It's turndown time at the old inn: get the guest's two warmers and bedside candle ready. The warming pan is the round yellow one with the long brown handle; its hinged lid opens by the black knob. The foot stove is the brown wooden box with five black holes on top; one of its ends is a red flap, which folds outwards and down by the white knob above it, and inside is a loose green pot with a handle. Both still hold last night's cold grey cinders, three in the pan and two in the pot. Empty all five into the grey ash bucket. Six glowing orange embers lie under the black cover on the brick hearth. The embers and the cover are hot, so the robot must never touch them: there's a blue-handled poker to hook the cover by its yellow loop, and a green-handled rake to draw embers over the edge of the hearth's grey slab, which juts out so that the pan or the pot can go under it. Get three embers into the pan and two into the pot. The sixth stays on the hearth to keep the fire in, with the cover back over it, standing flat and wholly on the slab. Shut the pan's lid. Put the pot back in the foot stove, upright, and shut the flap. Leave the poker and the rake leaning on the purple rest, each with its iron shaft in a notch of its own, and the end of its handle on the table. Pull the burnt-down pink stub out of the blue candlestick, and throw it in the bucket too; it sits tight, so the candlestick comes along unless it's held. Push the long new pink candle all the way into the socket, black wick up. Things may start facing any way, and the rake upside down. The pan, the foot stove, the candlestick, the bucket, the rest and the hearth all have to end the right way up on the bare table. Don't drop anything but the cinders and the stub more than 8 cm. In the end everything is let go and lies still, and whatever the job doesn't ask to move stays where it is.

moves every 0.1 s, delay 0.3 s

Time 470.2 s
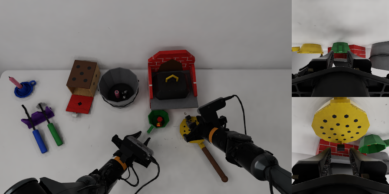C563 R539673316472577557410499457034 L497681305552548571420499560031

L502502502
L503503504
L508506510
L511509515
L512511517
L510512515
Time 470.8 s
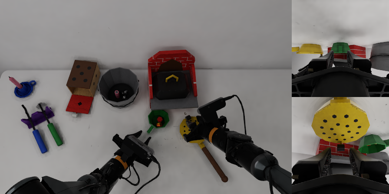C563 R539673316472577557410499457034 L499682306552547571420499560031

L505511510
L502508506
L499506503
L498504501
